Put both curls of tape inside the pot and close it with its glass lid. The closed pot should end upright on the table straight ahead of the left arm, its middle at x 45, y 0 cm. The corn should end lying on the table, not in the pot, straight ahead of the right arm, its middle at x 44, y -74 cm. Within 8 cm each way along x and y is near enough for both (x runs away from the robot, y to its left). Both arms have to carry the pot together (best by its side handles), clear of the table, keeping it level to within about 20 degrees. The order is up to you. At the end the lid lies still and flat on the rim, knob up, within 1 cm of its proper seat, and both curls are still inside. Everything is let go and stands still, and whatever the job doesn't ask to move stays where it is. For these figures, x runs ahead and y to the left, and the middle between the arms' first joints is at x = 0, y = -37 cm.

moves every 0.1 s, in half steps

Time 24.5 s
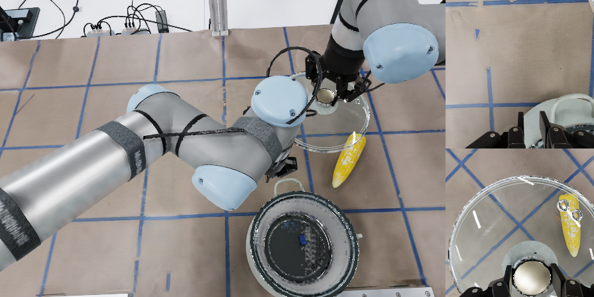C564 R551642351500600500577500436048 L511662310500600500600500500022

L359598659500516500500
L361612653500516500500
L376608638500514500500
L388602623500512500500
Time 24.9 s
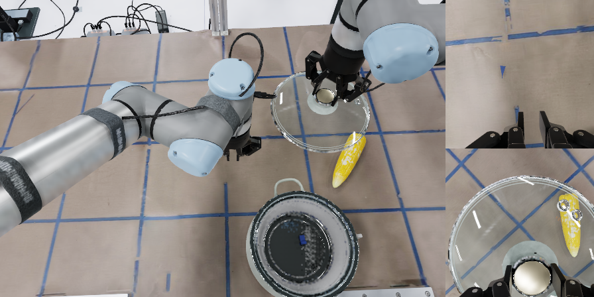C564 R551642351500600500577500436048 L495673329500600501600500494022

L413580594500510500500
L434562573500508500500
L458542546
L474526526
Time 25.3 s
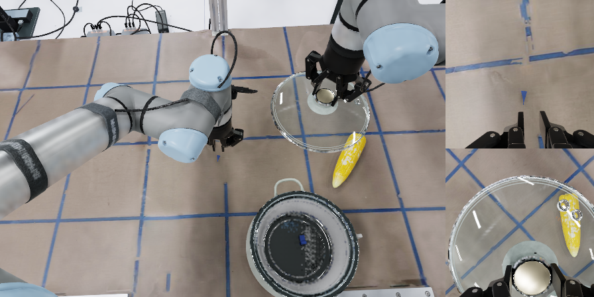C564 R551642351500600500577500436048 L487681338500600501600500490022

L486516514
L493510508
L496506505
L497504503
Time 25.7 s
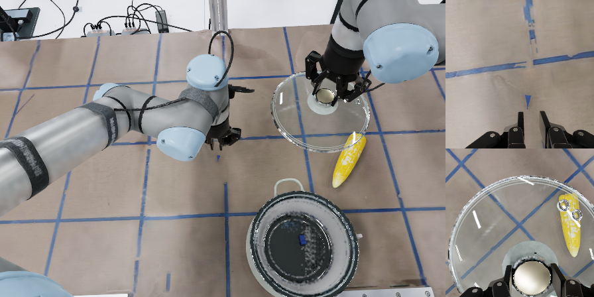C564 R551642351500600500577500436048 L485682340500600501599500490022

L497504501
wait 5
L502510501
L502524501
L503554503
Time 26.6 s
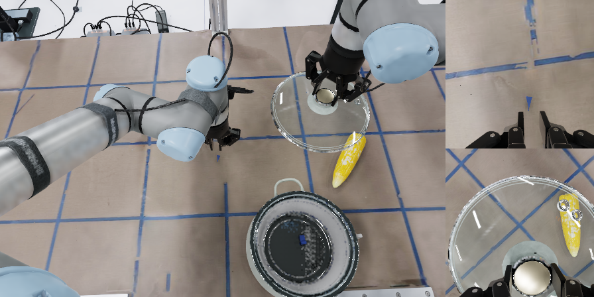C564 R551642351500600500577500436048 L485684340500600501599500490022

L502582505
L502592505
L501594503
L501576503
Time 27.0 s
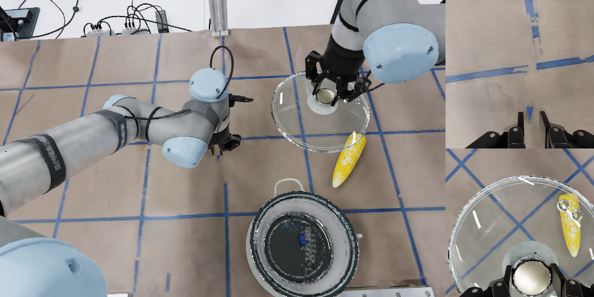C564 R551642351500600500577500436048 L485694340500600501599500490022

L500556500
L500536500
L500520500
L500510500
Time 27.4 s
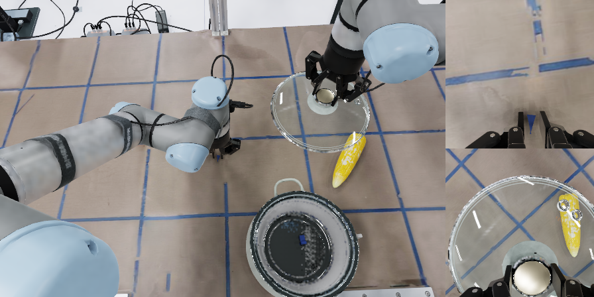C564 R551642351500600500577500436048 L486699340500600501599500490022

L500506500
hold
hold
hold
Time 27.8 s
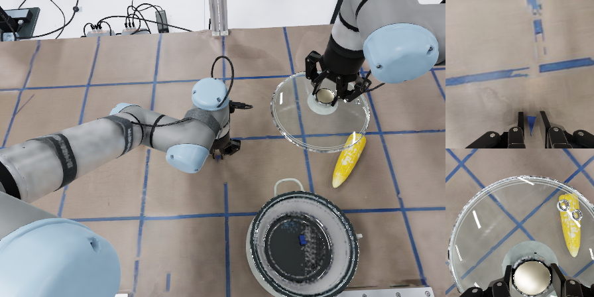C564 R551642351500600500577500436048 L486700340500600501599500490022

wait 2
L500498500498498499493
L500498500498498499493
L499498502498498499493
hold
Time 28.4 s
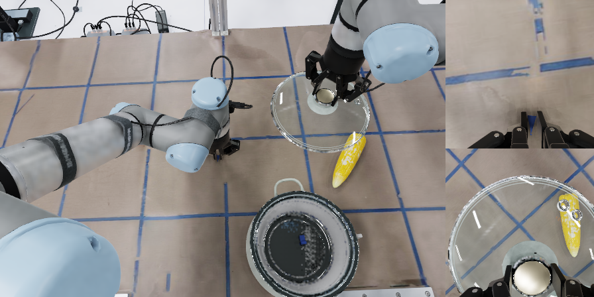C564 R551642351500600500577500436048 L485700340500600500600500490015

hold
hold
hold
hold
hold
L501502498
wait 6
L500502500
hold
hold
hold
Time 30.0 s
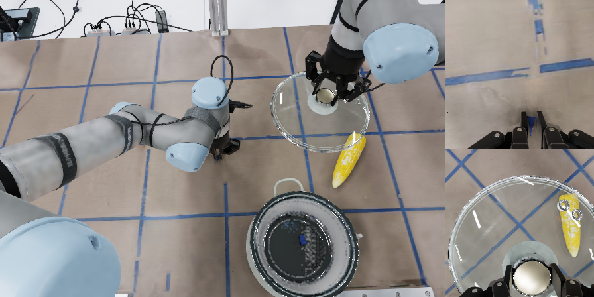C564 R551642351500600500577500436048 L486700340500600500600500490015

hold
hold
L500500500500500500486
L500500500500500500486
L500500500500500500486
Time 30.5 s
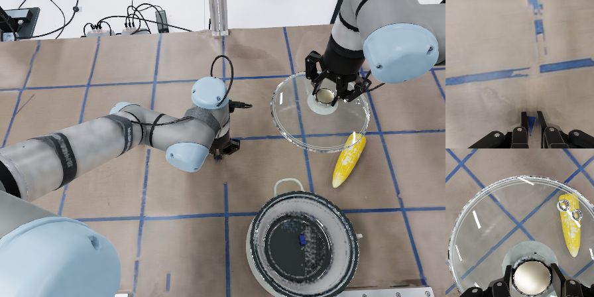C564 R551642351500600500577500436048 L485700340500600500600500490012

hold
L500500500500500500491
L500500500500500500491
L500500500500500500491
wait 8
L500486500
L500472500
L506440491
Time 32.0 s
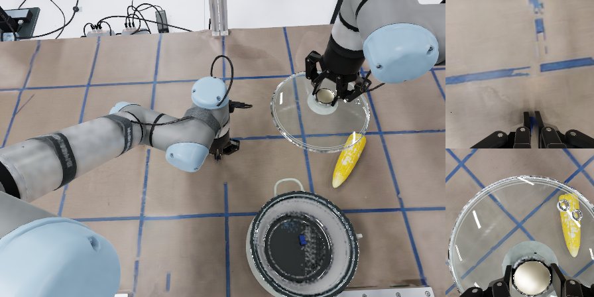C564 R551642351500600500577500436048 L485700340500600499600500490009

L513410488
L539384457
L561370428
L584362398
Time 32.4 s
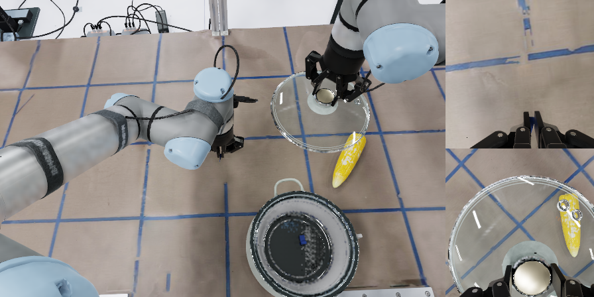C564 R551642351500600500577500436048 L489688336500600499600500490009

L599360376
L606362364
L611364357
L605382363
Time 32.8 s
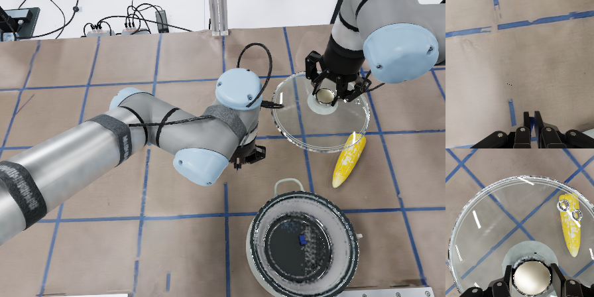C564 R551642351500600500577500436048 L502672320500600499600500490009

L599398372
L586422388500518500491
L576440403500536500491
L579456400500570500491
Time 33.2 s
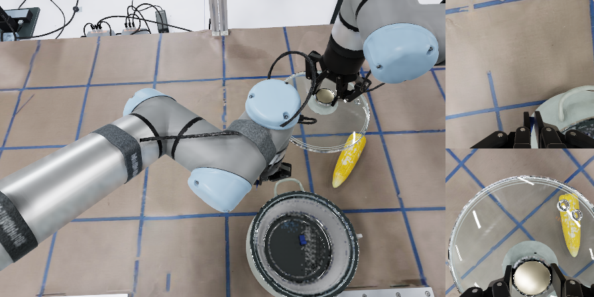C564 R551642351500600500577500436048 L513662306500600499599500484009

L583464395501600498491
L592474384501622498491
L599482376501638498491
L600490374501644498491
